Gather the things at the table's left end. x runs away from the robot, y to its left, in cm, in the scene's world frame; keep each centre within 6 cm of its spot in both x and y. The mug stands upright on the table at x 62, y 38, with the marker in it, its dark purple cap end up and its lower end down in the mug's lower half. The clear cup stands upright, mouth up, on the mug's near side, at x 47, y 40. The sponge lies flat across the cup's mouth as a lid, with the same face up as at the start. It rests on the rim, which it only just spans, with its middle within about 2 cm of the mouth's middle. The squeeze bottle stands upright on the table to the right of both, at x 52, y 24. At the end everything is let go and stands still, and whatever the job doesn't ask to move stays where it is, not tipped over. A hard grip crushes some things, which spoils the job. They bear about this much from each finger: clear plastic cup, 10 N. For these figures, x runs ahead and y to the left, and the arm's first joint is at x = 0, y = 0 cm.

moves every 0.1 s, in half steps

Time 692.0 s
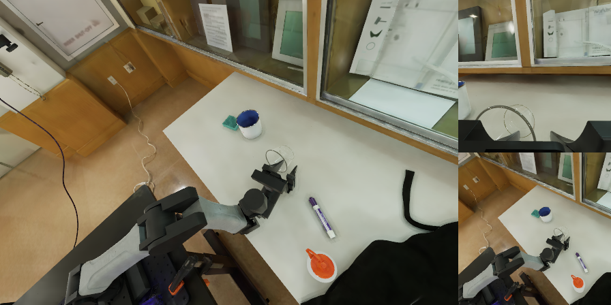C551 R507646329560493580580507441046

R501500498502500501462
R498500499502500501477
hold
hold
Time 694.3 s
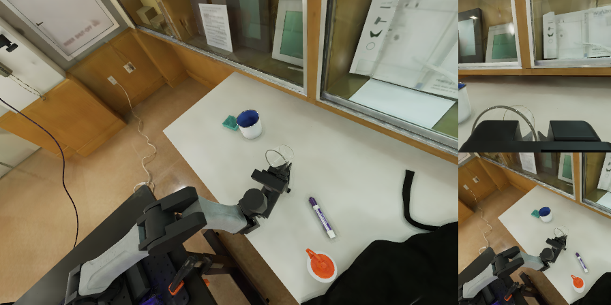C551 R507645329560492580580507441007

R508348529510498488500
R485340545510494499500
R445348567509490520500
R413356584508488531500
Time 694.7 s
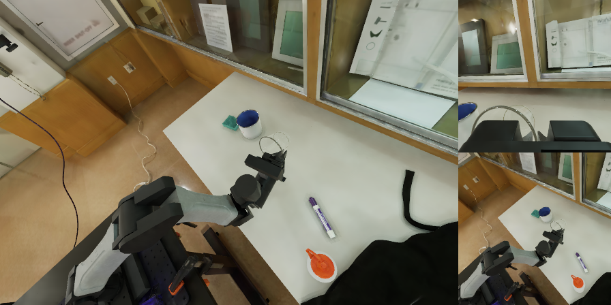C551 R502629335558496581581514443007

R392384588506490542500
R386408582504492550500
R407438564501498546500
R428454549500502538500
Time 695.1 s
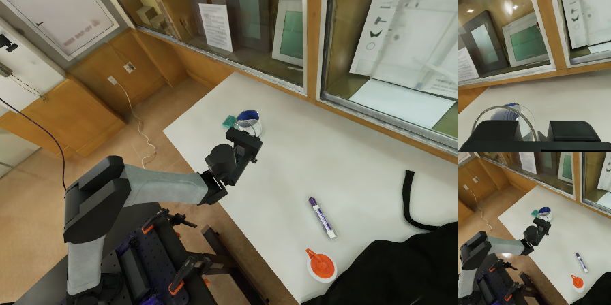C551 R483622348551515585577536447007

R460466529501504524500
R478472517503506514500
R495464508505504503500
R500458504
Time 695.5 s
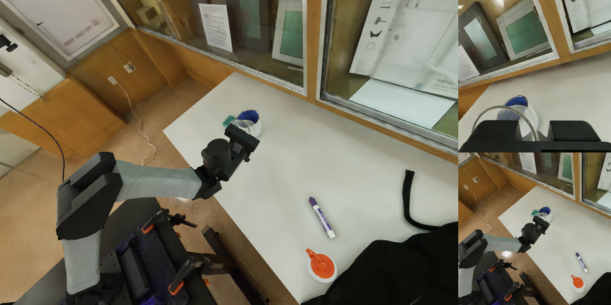C551 R479625350551522583572543445007

R500454507
R500454507
R500456507
R500454507
R500458507
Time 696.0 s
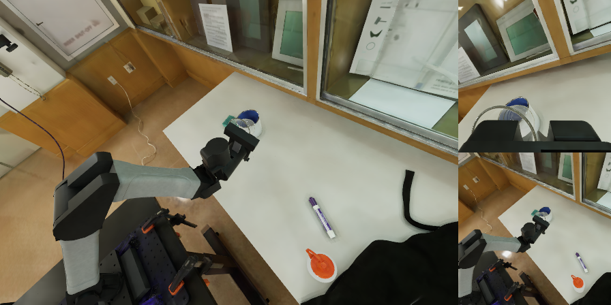C551 R479622350551521583572543445007

R500466507
R500484504
hold
R500506500
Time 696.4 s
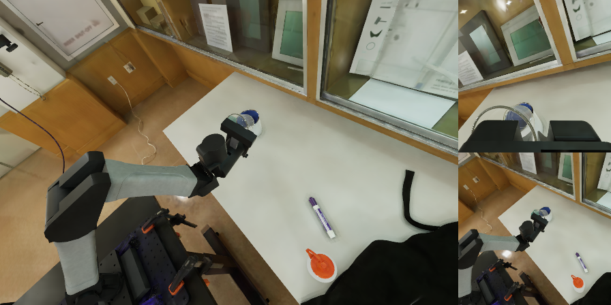C551 R479619351551519584572543446007

R500504500
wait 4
R487492509498500506500
R471480519497500512500
R437464547494500525500
R410446571491500532500
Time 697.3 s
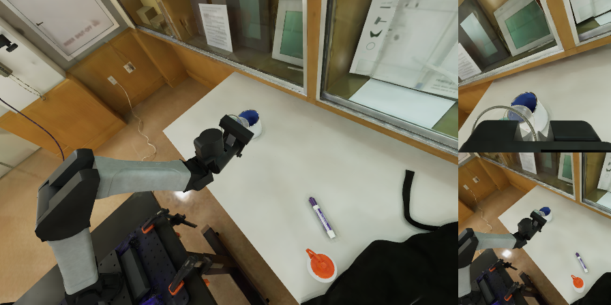C551 R473621353549530582568547443007

R388450583487504539500
R386456586486508541500
R391476582481516540500
R393494579477520540500
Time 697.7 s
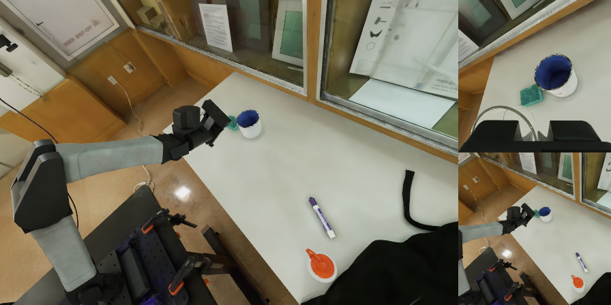C551 R445622365533560573552553433007

R394498577474524533500
R396502578473526528500
R392516573470526521500
R386534563465524518500
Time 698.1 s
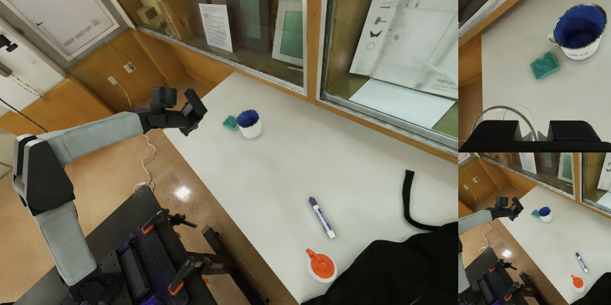C551 R421621376526579555538544419007

R387536554464520512500
R389530555467518507500
R406530554476514501500
R419536553482512498500
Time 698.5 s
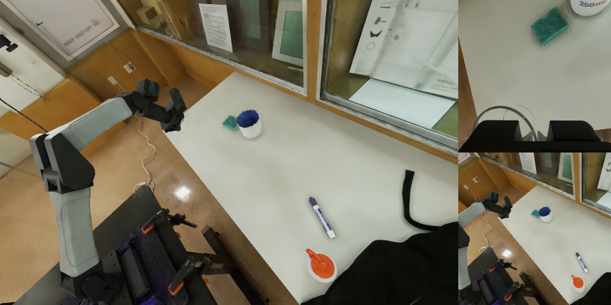C551 R399624382523591535533527409007

R450558542488510497500
R473578535490508496500
R495590516492508497500
R507592504492506497500
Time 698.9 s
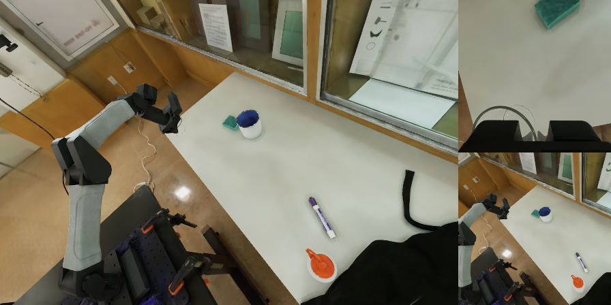C551 R392631386525592530532521408007

R511576502496504500500
R508570495493502500500
R506566490492502502500
R505562489490502501500
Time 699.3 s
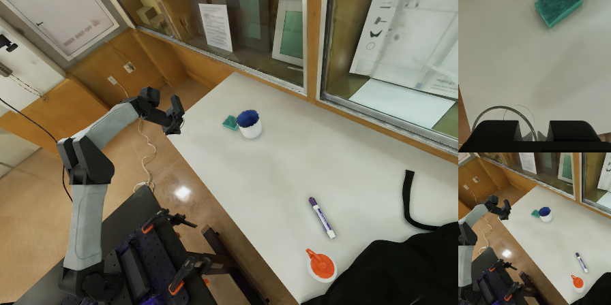C551 R393636388526591531531522408007

R505554489492502502500
R505548492492502502500
R505542492494502501500
R505542492494502501500
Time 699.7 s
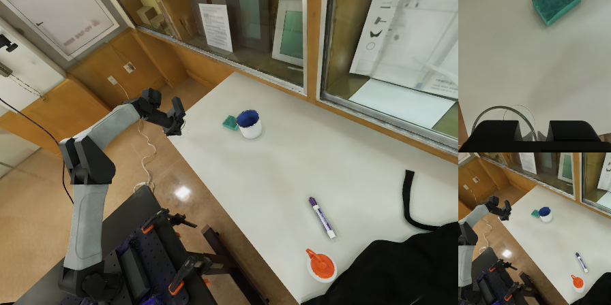C551 R393637387526592530530522407007

R506540494
R505538492493502500500
R504528493
R504506500
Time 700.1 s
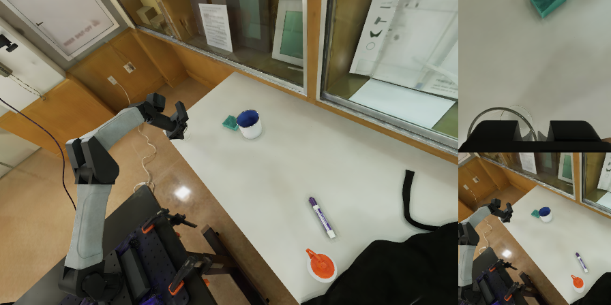C551 R393643386526593527530518406007

R502492504
R502492504
R502492504
R502492504
R501492506
R501492506
R500492504
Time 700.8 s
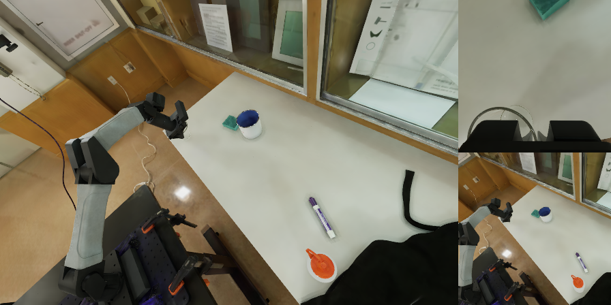C551 R393643386526593527530519406007

hold
hold
hold
R500498500501498503540
R500498500502498501540
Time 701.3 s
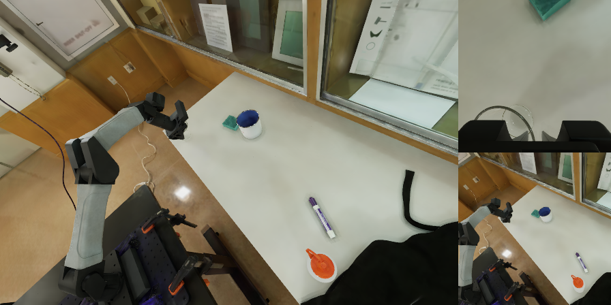C551 R393642386527593527530519406031

R497498501502498501534
R498500499501500503513
hold
hold
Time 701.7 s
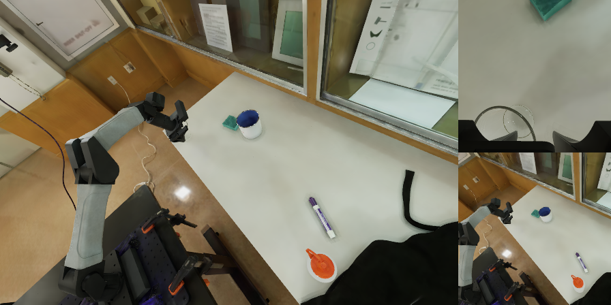C551 R393642387526592528530519407053

hold
hold
hold
hold
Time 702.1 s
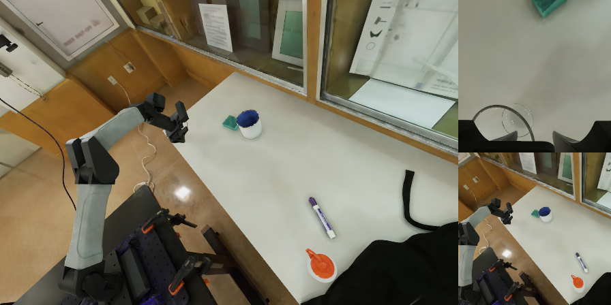C551 R393643386525593527530519407053

R502494501
R503494502
R501494503
R501494503
R501494503
R501494503
R501494503
R501494503
R501494503
R501494503
R501494503
R501456513509500496500
R503418521517500496500
R504396524519500496500
R504392524520500494500
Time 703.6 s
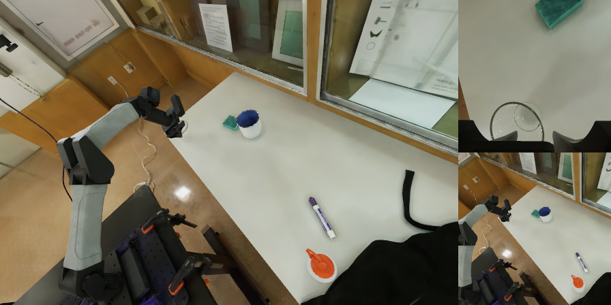C551 R393633389526590534530525408053

R513394517520498494500
R521396511520498494500
R566410493519496489493
R607426473516496482493
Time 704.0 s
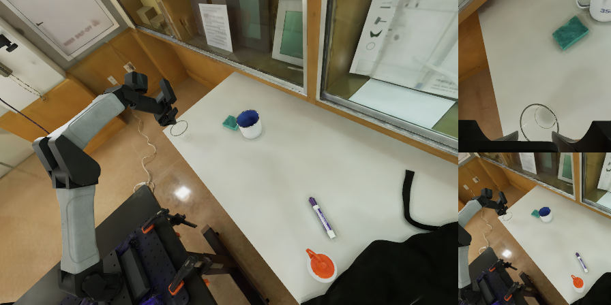C551 R399615392530583547531538413046

R645460448508492477500
R661490434500488474505
R658506427498480470500
R648508428498474466500
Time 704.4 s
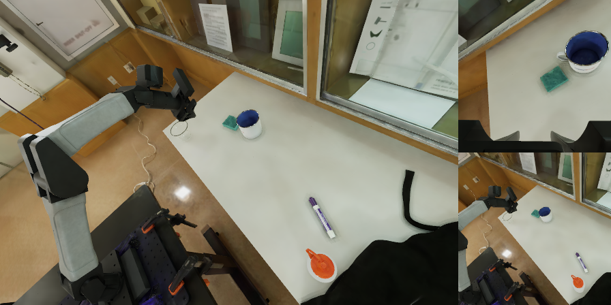C551 R429609384541574554537540416047

R640498430499468461500
R636486432498466458500
R635482430499466454500
R636482428498468451500
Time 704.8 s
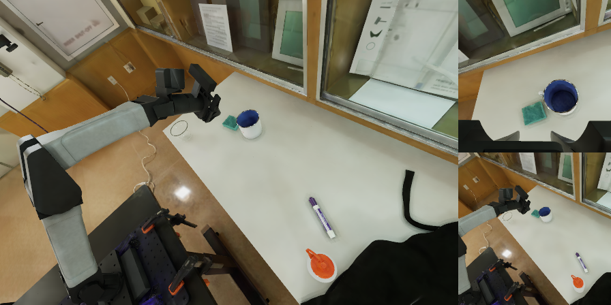C551 R456605374551559562554534423047

R628532432489472457500
R620580439483476463500
R579606470482480477500
R539640494479484492500
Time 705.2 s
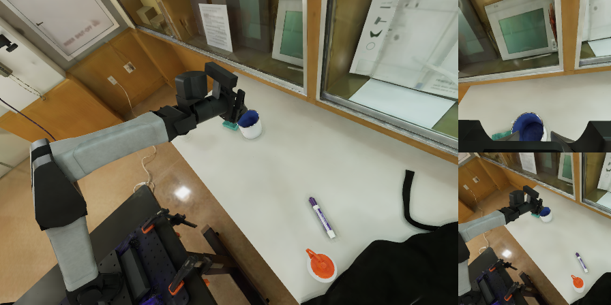C551 R478604365559547566565522427047

R506638506479486503500
R490602515485488505500
R492552516493492500500
R495526516497494498500
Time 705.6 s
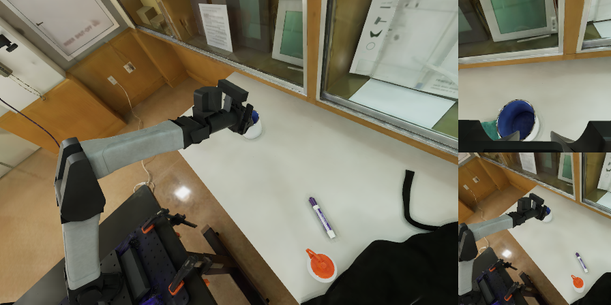C551 R478617364556553565566519428047

R495524516498494499500
R493526515
R493526515
R494526513
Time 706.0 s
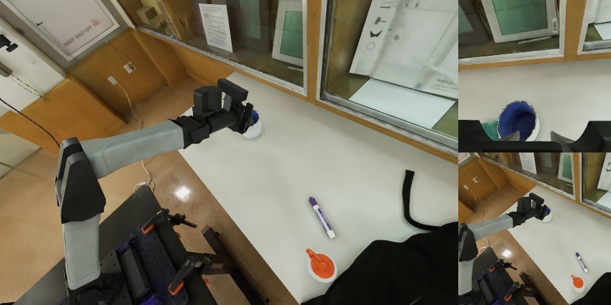C551 R479617365555552565567519428047

R492526512
R492526509
R494516506
R499504502
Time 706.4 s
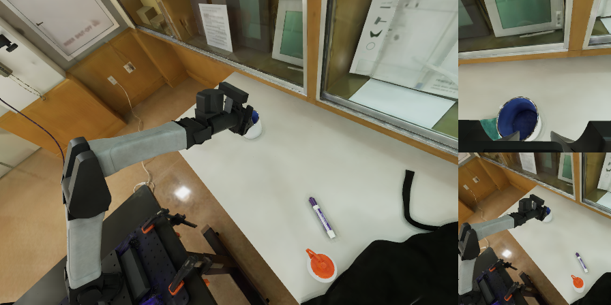C551 R477621366554553565568518429047

R503494499
R503494499
R503494499
R503494499
R503494499
R501496498
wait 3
R509500508
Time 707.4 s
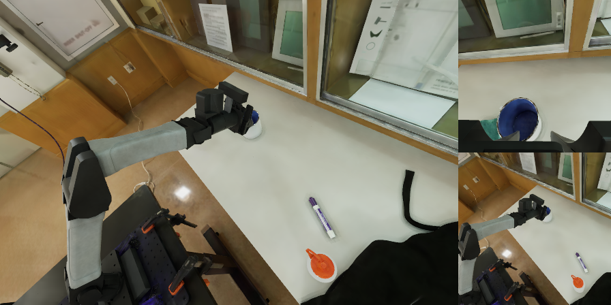C551 R478620366554553566569518429047

R515500517
R530518535501502498500
R535546546
R530580543495500504500
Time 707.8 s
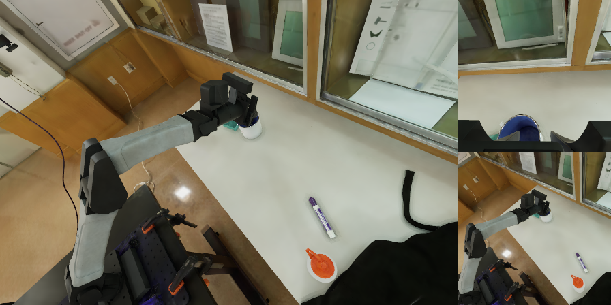C551 R484619373556549568569518430047

R521598537494500506500
R508596524494500506500
R500584514495500504500
R496564507
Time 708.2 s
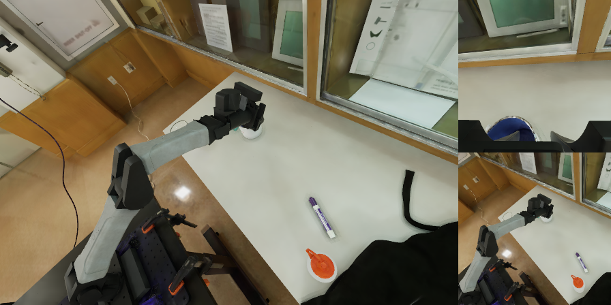C551 R487631377554551567569518430047

R496548507
R495534504
R493530503
R493526503
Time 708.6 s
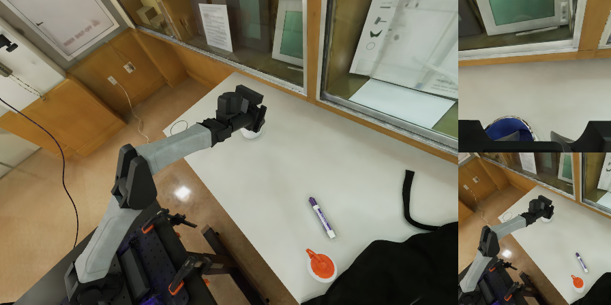C551 R487634377555550567569518430047

R491530499495500504500
R491530499495500504500
R491528499495500504500
R491528499495500504500
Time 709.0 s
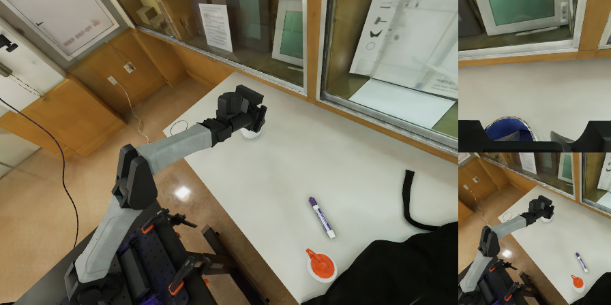C551 R487634378555550567569518430047

R491528499495500504500
R491526499
R494518498
R498504499
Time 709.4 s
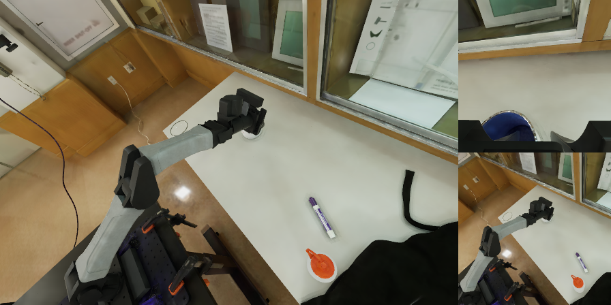C551 R486638378553553566569518430047

R501496498
R501496498
R501496498
R501496498
R501496498
R501496498
R501496498
R501496498
hold
R501496498500502500460
R501496498500502500460
